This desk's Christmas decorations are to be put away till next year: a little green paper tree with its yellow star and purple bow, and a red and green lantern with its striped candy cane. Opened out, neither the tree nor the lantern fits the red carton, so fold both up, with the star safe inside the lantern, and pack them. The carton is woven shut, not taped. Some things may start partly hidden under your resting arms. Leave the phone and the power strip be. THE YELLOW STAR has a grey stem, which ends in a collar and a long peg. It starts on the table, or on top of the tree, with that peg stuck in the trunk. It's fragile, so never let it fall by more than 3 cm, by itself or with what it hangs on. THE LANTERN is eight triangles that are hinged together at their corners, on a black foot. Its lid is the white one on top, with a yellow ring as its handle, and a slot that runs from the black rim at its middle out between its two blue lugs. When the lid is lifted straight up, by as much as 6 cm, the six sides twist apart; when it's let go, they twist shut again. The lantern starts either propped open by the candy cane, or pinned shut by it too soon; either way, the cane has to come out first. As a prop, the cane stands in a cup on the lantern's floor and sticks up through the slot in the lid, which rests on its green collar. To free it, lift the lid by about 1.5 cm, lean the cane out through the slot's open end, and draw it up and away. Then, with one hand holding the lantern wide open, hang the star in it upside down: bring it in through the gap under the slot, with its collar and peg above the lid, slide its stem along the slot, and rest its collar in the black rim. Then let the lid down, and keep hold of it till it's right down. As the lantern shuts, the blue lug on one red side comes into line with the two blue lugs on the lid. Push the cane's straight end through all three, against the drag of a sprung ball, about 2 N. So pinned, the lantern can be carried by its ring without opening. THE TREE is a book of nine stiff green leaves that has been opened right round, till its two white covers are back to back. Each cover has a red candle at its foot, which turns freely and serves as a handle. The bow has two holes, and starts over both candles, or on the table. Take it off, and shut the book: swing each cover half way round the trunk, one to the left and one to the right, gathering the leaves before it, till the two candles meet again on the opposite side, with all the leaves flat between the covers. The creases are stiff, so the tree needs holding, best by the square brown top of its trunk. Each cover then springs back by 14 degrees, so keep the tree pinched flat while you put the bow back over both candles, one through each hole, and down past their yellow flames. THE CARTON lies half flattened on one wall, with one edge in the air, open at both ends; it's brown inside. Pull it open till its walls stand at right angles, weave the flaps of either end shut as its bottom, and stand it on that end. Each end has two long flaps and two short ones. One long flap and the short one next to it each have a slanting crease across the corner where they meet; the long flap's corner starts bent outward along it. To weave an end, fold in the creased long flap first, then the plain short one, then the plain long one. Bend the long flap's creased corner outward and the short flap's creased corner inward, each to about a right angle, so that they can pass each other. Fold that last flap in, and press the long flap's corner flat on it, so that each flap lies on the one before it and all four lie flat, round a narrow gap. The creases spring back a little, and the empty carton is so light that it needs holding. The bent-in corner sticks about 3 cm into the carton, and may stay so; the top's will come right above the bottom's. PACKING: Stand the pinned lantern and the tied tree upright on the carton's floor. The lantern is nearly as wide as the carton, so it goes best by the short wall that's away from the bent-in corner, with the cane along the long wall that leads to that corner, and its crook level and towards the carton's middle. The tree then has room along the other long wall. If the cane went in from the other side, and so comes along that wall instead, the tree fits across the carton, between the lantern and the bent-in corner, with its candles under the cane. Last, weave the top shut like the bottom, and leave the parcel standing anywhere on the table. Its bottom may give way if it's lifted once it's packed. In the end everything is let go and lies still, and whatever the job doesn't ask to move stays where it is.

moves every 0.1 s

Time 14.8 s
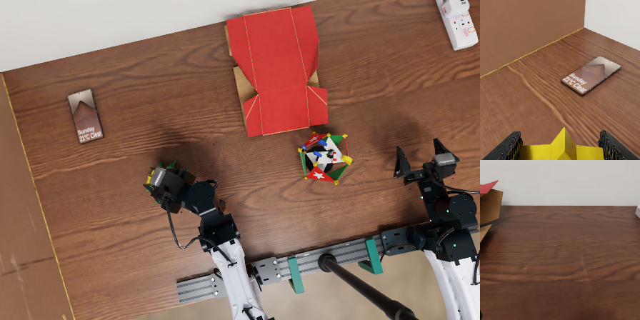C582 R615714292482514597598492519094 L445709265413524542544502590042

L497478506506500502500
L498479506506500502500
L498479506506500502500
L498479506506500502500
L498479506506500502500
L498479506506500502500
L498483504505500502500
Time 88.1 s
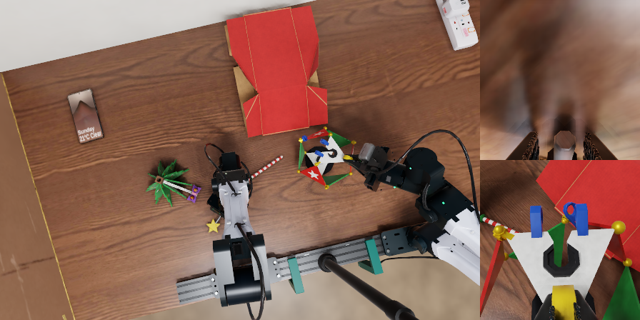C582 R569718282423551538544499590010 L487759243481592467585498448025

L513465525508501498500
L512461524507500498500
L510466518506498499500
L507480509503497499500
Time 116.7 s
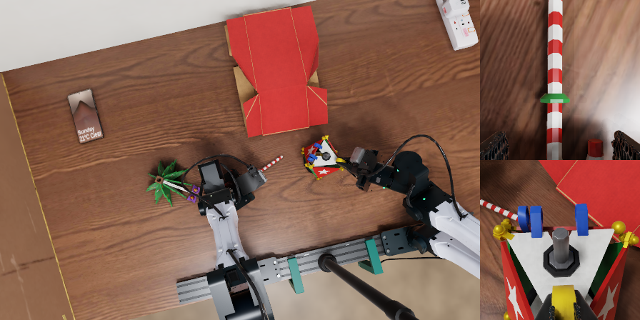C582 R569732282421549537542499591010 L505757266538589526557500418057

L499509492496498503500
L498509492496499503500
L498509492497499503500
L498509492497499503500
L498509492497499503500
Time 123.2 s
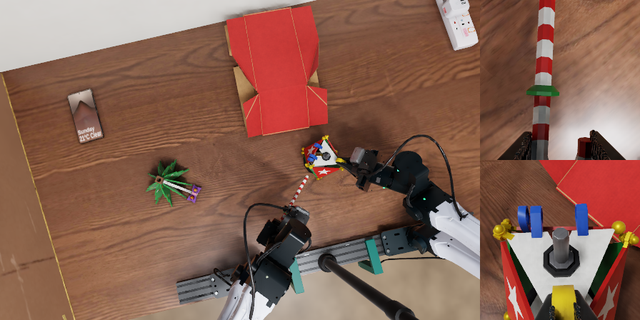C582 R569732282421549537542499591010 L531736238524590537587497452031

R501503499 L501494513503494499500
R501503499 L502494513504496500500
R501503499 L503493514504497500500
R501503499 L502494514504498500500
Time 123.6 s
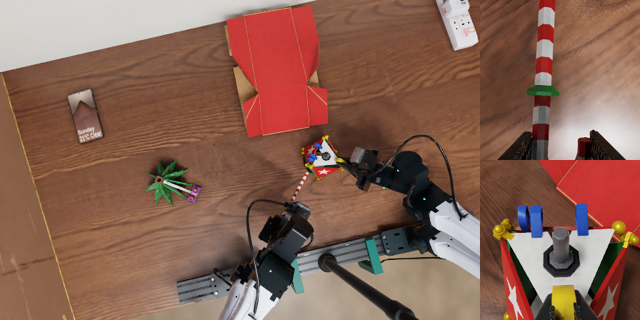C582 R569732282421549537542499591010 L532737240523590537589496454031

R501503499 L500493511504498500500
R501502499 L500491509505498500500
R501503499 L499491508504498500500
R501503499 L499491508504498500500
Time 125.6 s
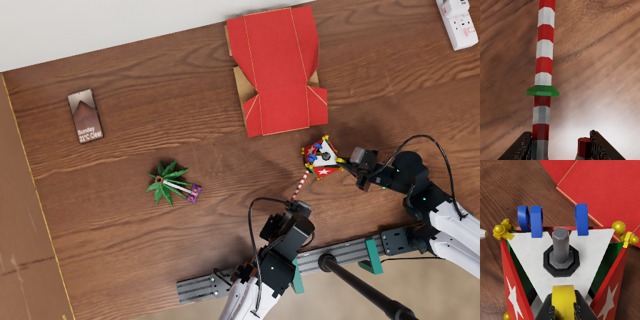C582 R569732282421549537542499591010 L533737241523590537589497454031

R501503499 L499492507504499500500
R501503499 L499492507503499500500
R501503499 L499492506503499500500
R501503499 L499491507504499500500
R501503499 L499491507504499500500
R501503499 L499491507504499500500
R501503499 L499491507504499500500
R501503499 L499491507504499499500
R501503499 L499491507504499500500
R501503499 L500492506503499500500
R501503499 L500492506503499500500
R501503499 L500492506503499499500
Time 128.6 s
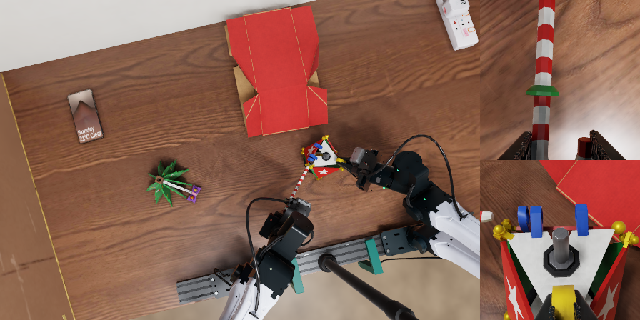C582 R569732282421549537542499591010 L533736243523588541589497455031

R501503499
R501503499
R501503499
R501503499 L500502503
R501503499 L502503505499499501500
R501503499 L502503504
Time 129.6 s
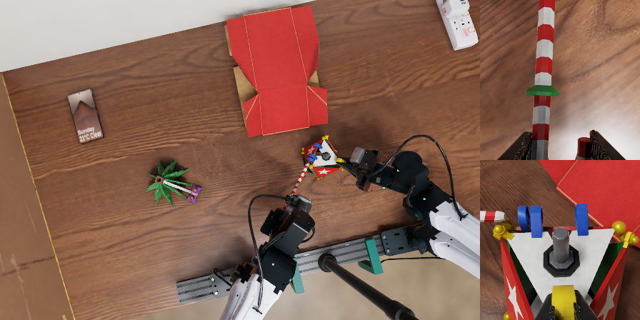C582 R569732282421549537542499591010 L533737245522588542590498456031

R501503499 L503496505
R501503499 L503496503
R501503499 L502498502
R501503499 L502498502
R501503499 L502498502
R501503499 L502498502
R501503499 L502498501
R501503499 L502497501
R501503499 L502498501
R501503499 L502498501
R501503499 L502498501
R501503499 L502498501
R501503499 L502498501
R501503499 L502498501
R501503499 L502498501
R501503499 L502497501
R501503499 L502497502
R501503499 L502497502
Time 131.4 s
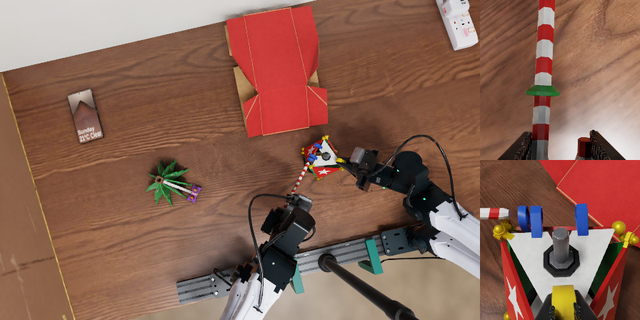C582 R569732282421549537542499591010 L533736246522588543590499456031

R501503499 L502497501
R501502499 L502496502
R501503499 L502496502
R501503499 L502496502
R501503499 L502496502
R501503499 L502496502
R501503499 L502497501
R501503499 L501498501
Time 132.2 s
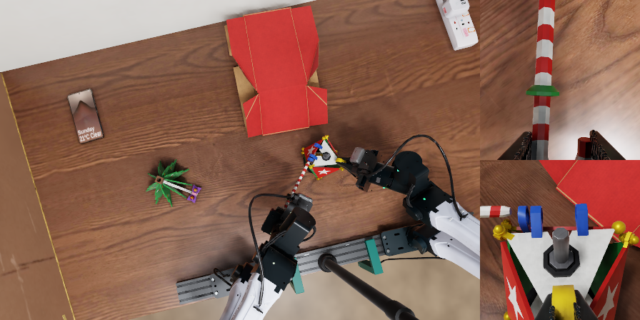C582 R569732282421549537542499591010 L534736246522587543590499456031

R501503499
R501503499
R501503499
R501503499 L503500501
R501503499 L505501501
R501503499 L504501501
R501503499 L503501500
R501502499 L502500500
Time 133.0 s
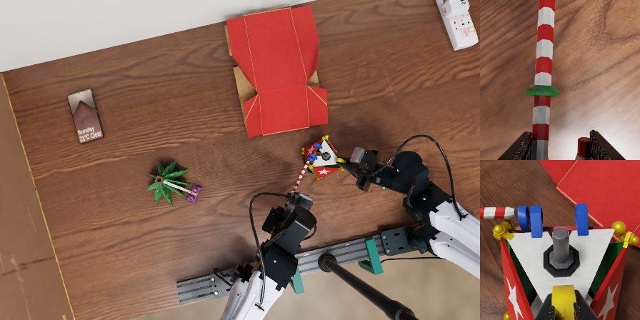C582 R569732282421549537542499591010 L534737247522588543590498457031

R501502499 L502500500
R501503499 L502500500
R501503499 L502500500
R501503499 L503500502
R501503499 L504500505
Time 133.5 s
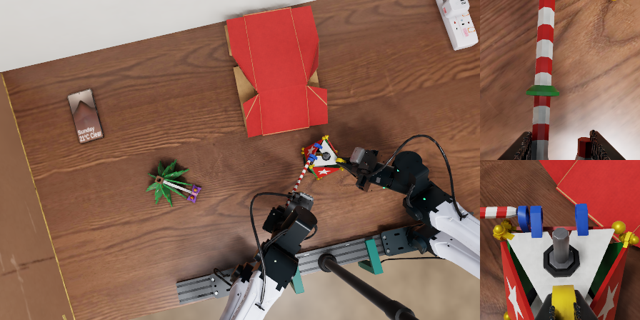C582 R569732282421549537542499591010 L535736248523587543590498457031

R501503499 L504500506
R501503499 L504499507
R501503499 L503499505
R501503499 L501500502
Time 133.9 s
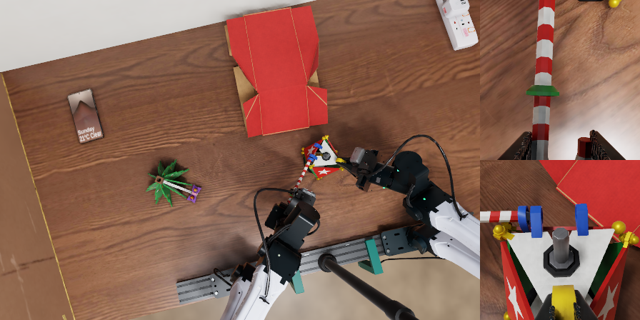C582 R569732282421549537542499591010 L536737249522588542590498457031

R501503499
R501503499
R501503499
R501503499
R501503499
R501503499
R501503499
R501503499 L501500503
R501503499 L502500506
R501503499 L502500505
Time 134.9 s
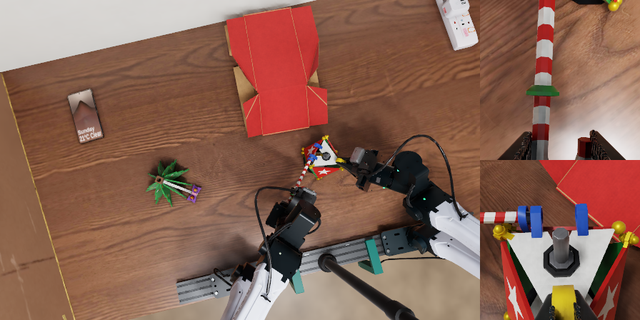C582 R569732282421549537542499591010 L536737250522588542590498457031

R501503499 L503499505
R501503499 L503499506
R501503499 L503499506
R500503497500499500491 L503500506
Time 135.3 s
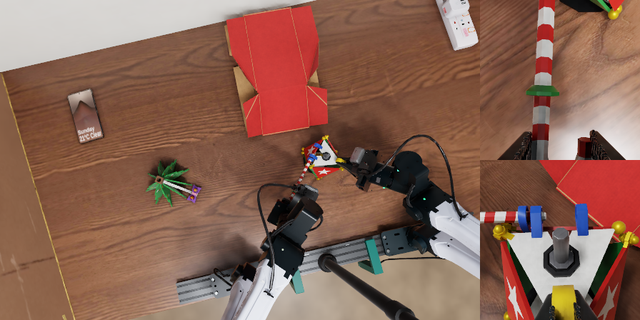C582 R569732282421549537542499591010 L537737252522588543590499457031

R500503495500498500491 L503500507
R499503494 L502499507
R499504493500496499491 L502499506
R498505491500495499491 L503499507
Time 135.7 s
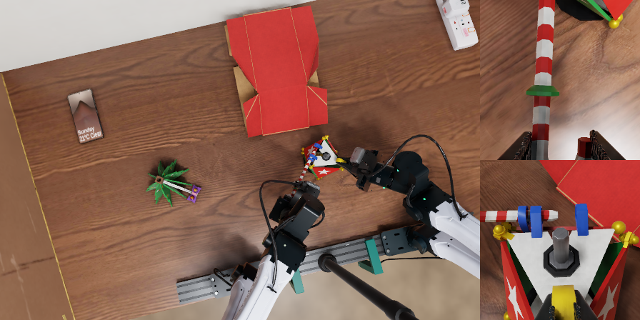C582 R569732282421549537542499591010 L538737254521588543590499457031

R498504491500494500491 L503500507
R498503492500495500491 L503500507500501499500
R498504491499495500491 L503500507
R498504492499496500491 L502499506
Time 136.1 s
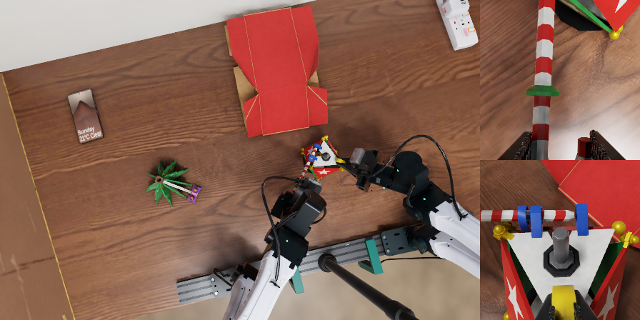C582 R568732282421549537541498591010 L539737257522588543590499457031

R498503492499496500491 L503499506
R498503492499496500491 L503499507
R498503492499496500491 L503499507
R498503492500495500491 L504499509
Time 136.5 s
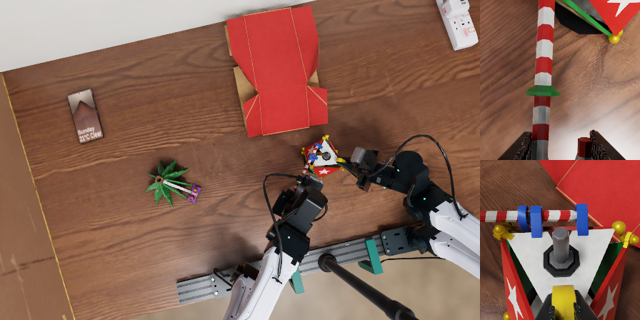C582 R569732282421549537542499591010 L540737258521588543590499456031

R498503492500495500491 L504499510
R497503491500495500491 L504499510
R496503491500494500491 L504499509500501499500
R496503490500494500491 L504499511
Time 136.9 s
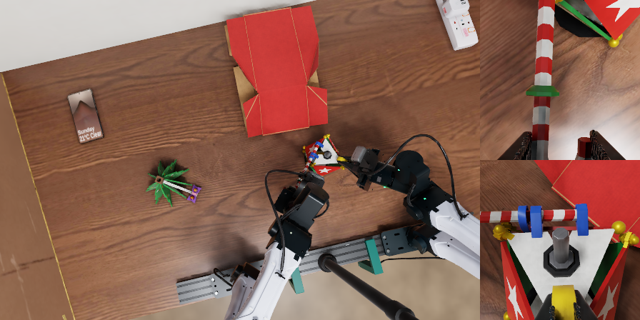C582 R569732283422549539544498590010 L541737260521588542590499456031

R496503489500493500491 L504499510
R495503488500493500491 L504498511
R494503487500492500491 L505498512
R494503487500492500491 L505498511
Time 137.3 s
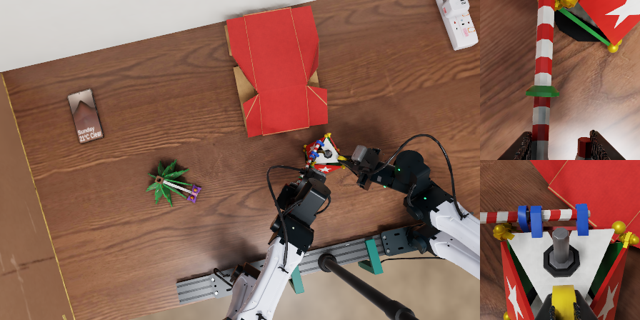C582 R570732283423550540545498589010 L542737262522589541590498456031

R494503487500492500491 L504498511
R494503487500492500492 L505498512
R494503487500492500491 L504498511
R494503487500492500492 L504498512502502499500
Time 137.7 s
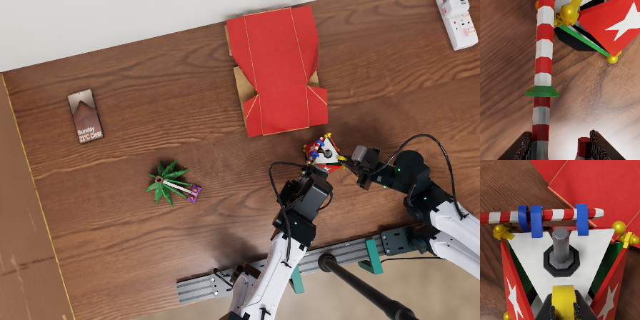C582 R570732284423550540545498589010 L543737264522588541590498457031

R494503487500492500492 L504498512
R494503487500492500492 L504498512
R494503486500491500492 L503498509
R493503486500491500492 L502498507
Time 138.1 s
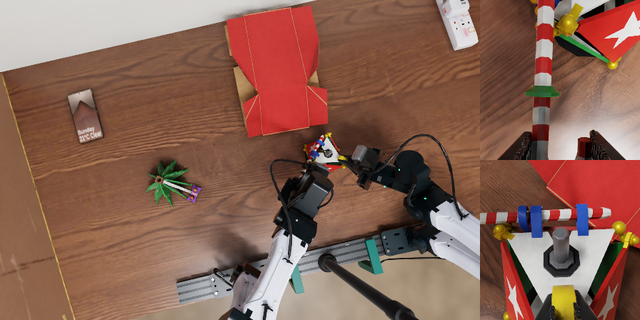C582 R570732284423550540545498589010 L544737266522588542590498456031

R493503486500491500492 L502497506
R493503486500491500492 L502497506
R493503486500491500492 L502497506
R493503486500491500492 L502497506
R493503486500491500492 L502497506
R493503486500491500492 L501497506
R494503486500491500492 L501497506
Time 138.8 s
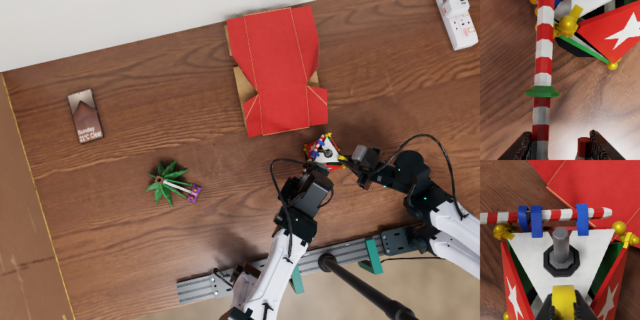C582 R570732284423550540546498589010 L544737266522588541590498456031

R493502486500491500492 L502497505
R493503486500491500492 L502498505
R493503486500491500492 L501497505
R493503486500491500492 L501497505501501500521
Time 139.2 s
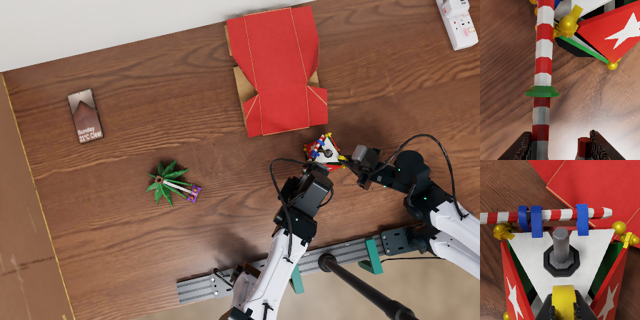C582 R570732284423550540546498589010 L544737266522588541590498456031

R493503486500491500492 L501498505501501500521
R494503486500491500492 L500499503501501500512
R494503487499492501492 L498502499
R494503487499493501492 L497503498
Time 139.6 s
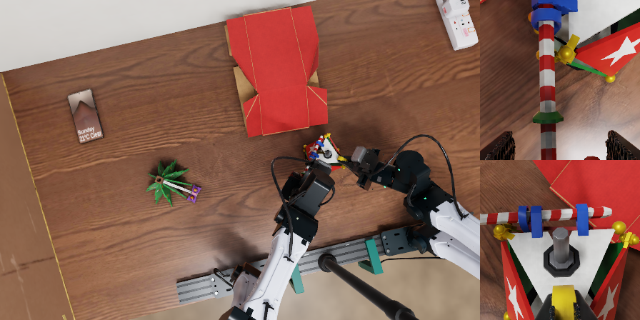C582 R570732283422549539543496590010 L545736268524587543589499454051

R495503488498494501492 L497503498
R495504488498494501492 L497503498
R495504488498494501492 L497503498
R495504488498494501492 L495491490499500501500
R495504488497494501492 L492478482500501502500
R495504487497494501492 L494476484
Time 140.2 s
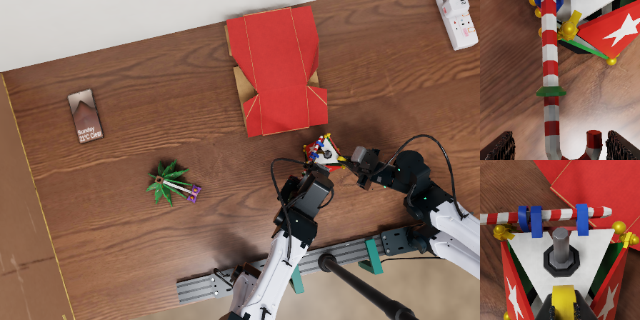C582 R570732283422549539543496590010 L543733265522588541589499454051

R495503488498494501492 L493471490503500498500
R495503488498494501492 L488474490500499498500
R500496491499493501492 L475479492
R506490495501491502492 L467479499
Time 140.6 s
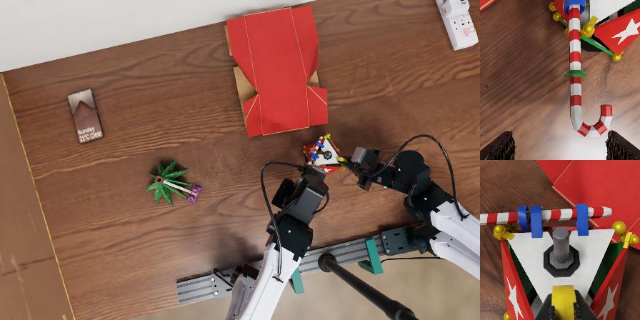C582 R570732282422550537541497591010 L537726263521588543590499457051

R506487496502491503492 L472486498
R506486497504489502492 L483503505501505498493
R506484497505489502492 L490518512501505497493
R504483498505490502492 L492525511499504498500
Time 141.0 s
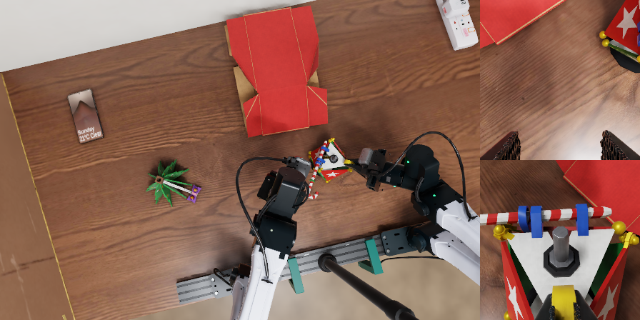C582 R574732281420551530535499594010 L529723270522584549591500458045

R503485498505490502492 L498536510497504498489
R504488498504489502492 L504535517500504496489
R504489498503489502492 L506532518501503496494
R503489499504489502492 L506533517500502496488
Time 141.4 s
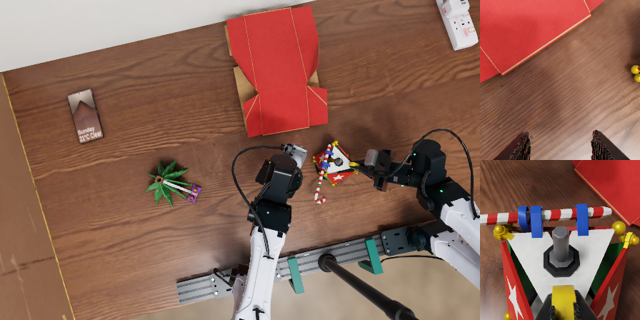C582 R578731279418552523527500596010 L530728281525579556590501457031

R503488500505489503492 L507531520501502495488
R503488500505490503492 L506530520501501495494
R503489500506491503492 L506529520501501495488
R503491501506491502492 L507526521502501495488
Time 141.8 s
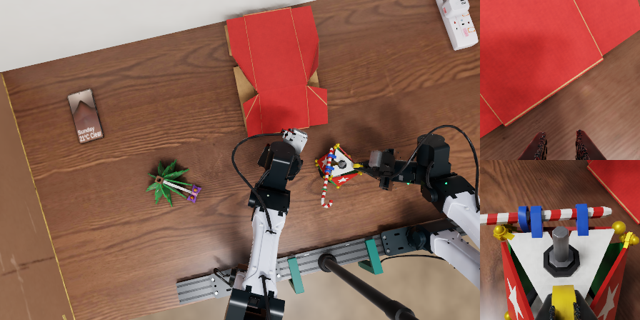C582 R580731278416552516520501598010 L532732294529571564590502457015

R504494501505491502492 L507525524503501494494
R502493502505494502492 L505521512500501496500
R503493503506494502492 L505523513499501495488
R505496502504494501492 L507521521502501494488
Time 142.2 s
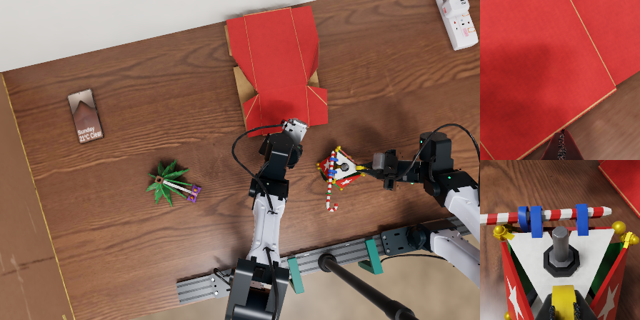C582 R582732277415551512514500599010 L534736302531566569590502457001

R506496503504494501492 L507524525503500494500
R507498503505492500492 L505518513500500495500
R510501502505491499492 L503509503498501496500
R508501504506493499492 L502502499498501496500
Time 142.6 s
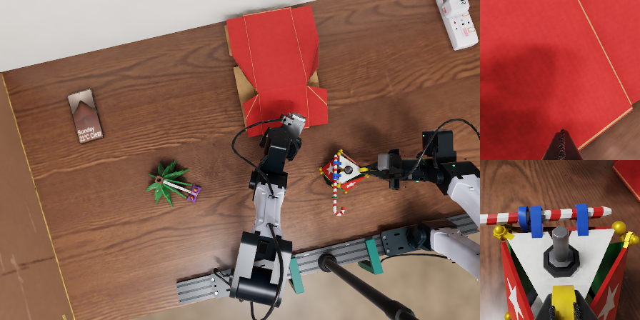C582 R584732275413549504506503600010 L534742308532562571590502457000

R504500505507496499492 L503500499499501497500
R502501506506498497524 L503502498498501497500
R502501507505500497524 L503502498498501497500
R501499507505500498517 L503502498498500497500
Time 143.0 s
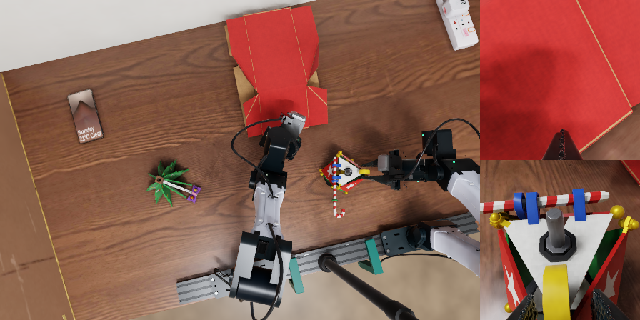C582 R586734275414551502504503600032 L534742309533562571590501457000

R499494507506499501500 L503503497498500497500
R498492507506499502500 L502503497498500497500
R498491508506499502500 L502503497498501498500
R498491508506499502500 L502504497498501498500
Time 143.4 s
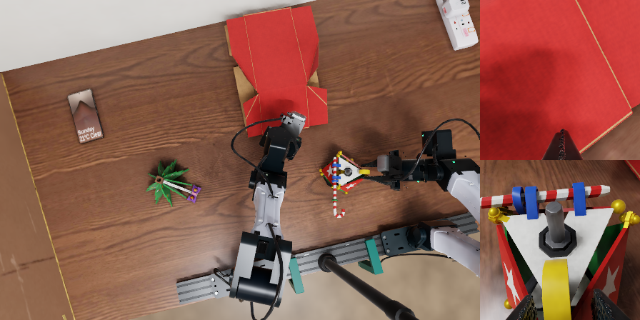C582 R586734275415553502504503600032 L535741309533562571590501457000

R497490508506499502500 L502504497498500498500
R501476508508499503500 L502504497498500497500
R505461507509499503500 L502504497498500497500
R504459514514498503500 L502504496497500498500
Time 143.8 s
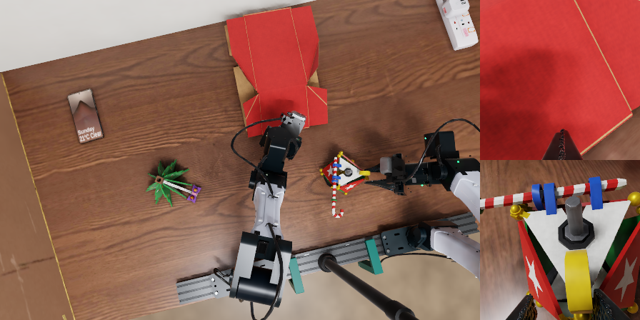C582 R588732272416554499505510599032 L535741309533561572590501457000

R503453522519497503500 L502505496497501498500
R505453520516497503500 L502505496497501498500
R504458535512501505500 L502505496497500498500
R502466550509505507500 L502505496497500498500
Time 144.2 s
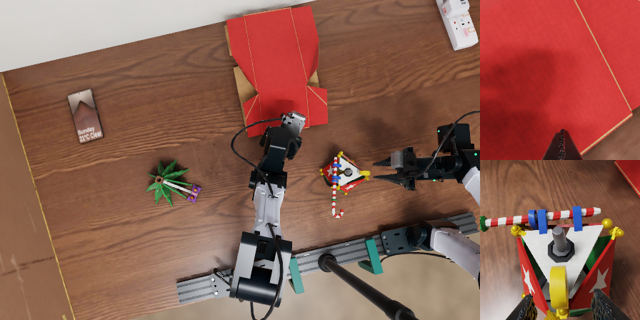C582 R591723276416554501506508599032 L535741309533561572590501457000

R500475546505505508500 L502505496497500498500
R498477546500507509500 L502505496497500498500
R497475551499509510500 L502505496497500498500
R496474552498510511500 L502505496497501498500
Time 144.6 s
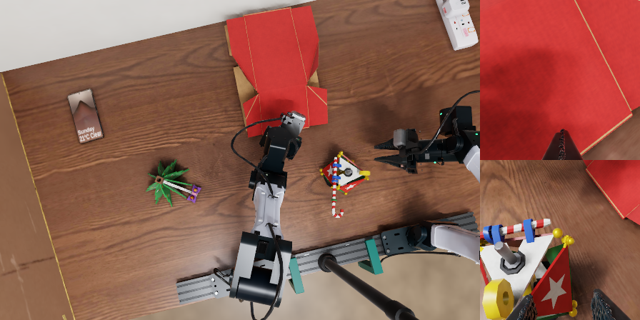C582 R591722288414551504513515598032 L535741309533561572590501457000

R496474552495511511506 L502505496497501498500
R496473553494511512506 L502504496497501498500
R497473550494511512500 L501504497
R497472550493511512500 L501504497
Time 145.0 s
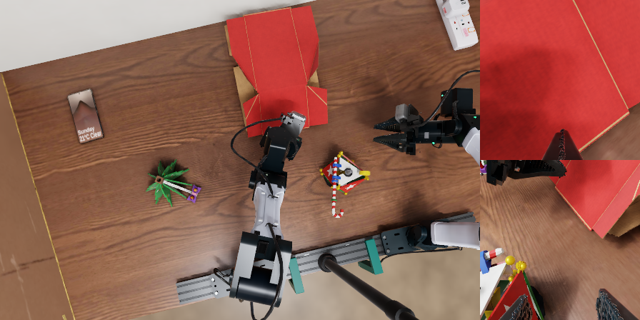C582 R591722301412546508523527593038 L535741309534562571590500457000

R497471552493511512500 L501503498
R497472550494510511500 L501503498
R492472548492509512505 L501503498
R487472549490508512505 L501503498
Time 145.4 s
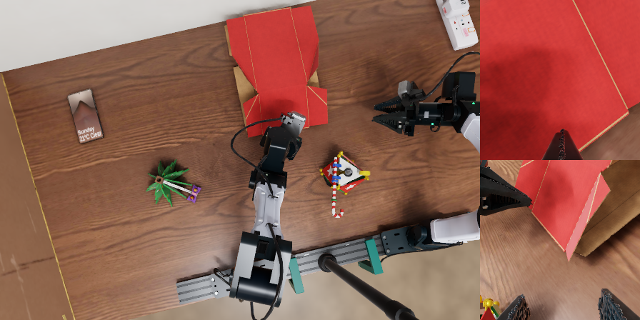C582 R591720315411542515532539586041 L535741309534562571590500457000

R486472542491506512500 L501503498
R487472542490507512500 L500503498
R488471544490508512500
R490472542491507511500
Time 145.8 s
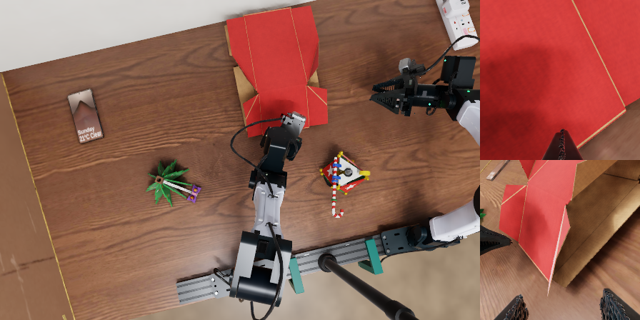C582 R589719329410538520539551577042 L535742308535562570590498456000

R490476542489508510500
R489479545490509509500
R488480544491509509500
R487483545488510509505
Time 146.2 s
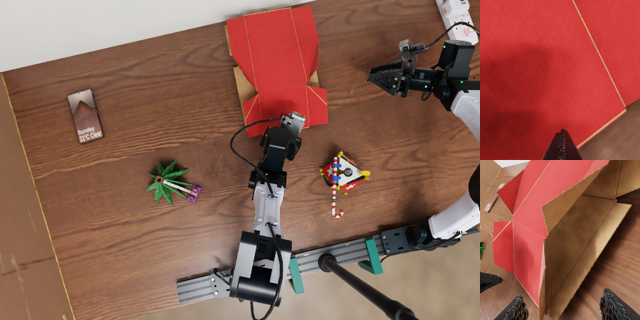C582 R588719341410535526543563565043 L535742308535562570590498456000

R485485546487511510505
R486485539490509509500
R484488537488510509500
R482489541488511510500
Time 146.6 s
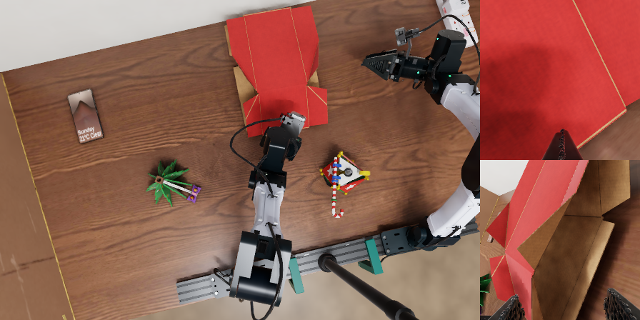C582 R585722353411532532545574550046 L535742308535562570590498457000

R483486537491509508500
R482490537490509509500
R480490541491510509500
R482489537493509508500
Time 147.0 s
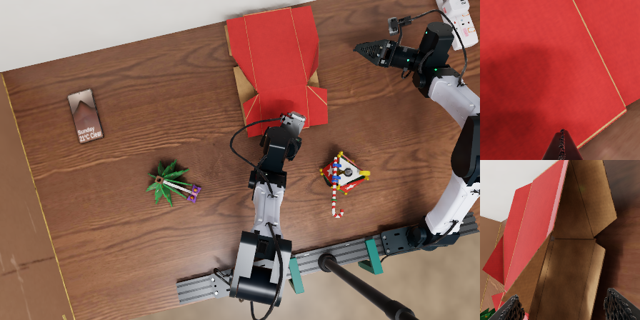C582 R581726363412532537544584533046 L535742308535562570590498457000

R480491537492509508500
R479490541492510509500
R481487538495509508500
R480491533494509508500
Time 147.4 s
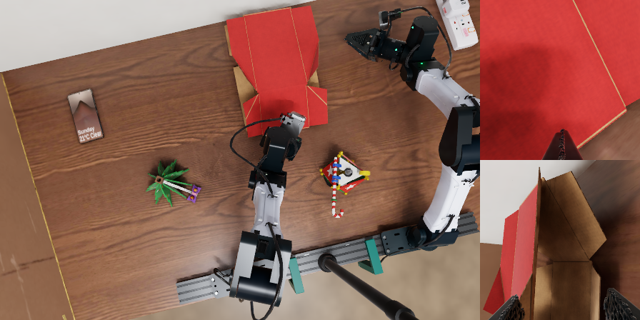C582 R577731371414532541542589517046 L535742308535562570590498457000

R480491531495509508500
R480490530496508507500
R483486523498506506500
R481481515502503505500
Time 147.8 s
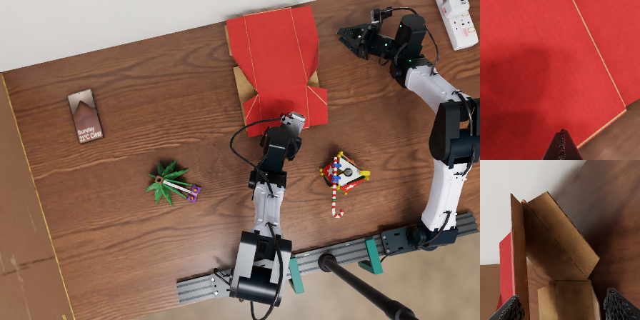C582 R574736377417534544538592500046 L535742308535562570590498457000

R480477510505500504500
R478475508507498503500
R479475507508498502500
R480476506508498502500
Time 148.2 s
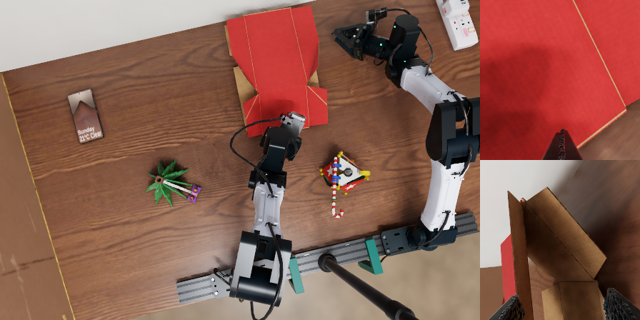C582 R570737377417534544537593498046 L535742308535562570590498457000

R481476507508498502500
R482477506508497502500
R482477506509497503500
R484477507509497503500
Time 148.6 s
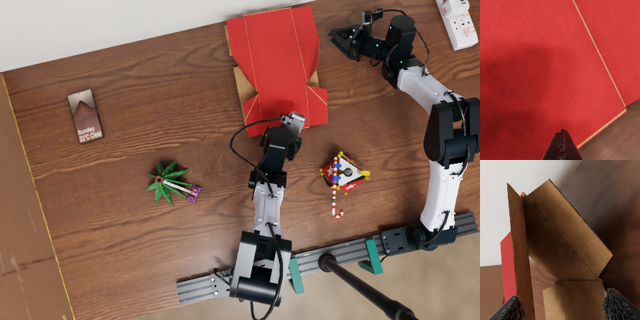C582 R567737376417534543537593498046 L535742308535562570590498457000

R486477507509498502500
R488477508508498502500
R489475508509498502500
R490475508509498502500
R489476508509498502500
R489475508509498502500
R489475508509498502500
R489476508509498502500
R489476508509498502500
R490475508509498502500
R489475508509498502500
R489476508509498502500
R489476508509498502500
R489475508509498502500
R489475508509498502500
R489475508509498502500
R489475508509498502500
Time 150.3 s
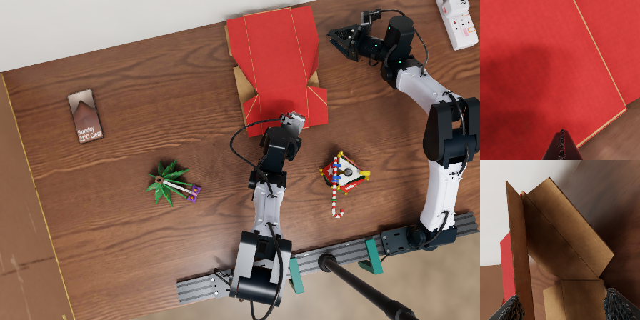C582 R567737376416534543537593498046 L535742308535562570590498457000

R489475508509498502500
R491479506507498502500
R495487503504499501500
R498494501
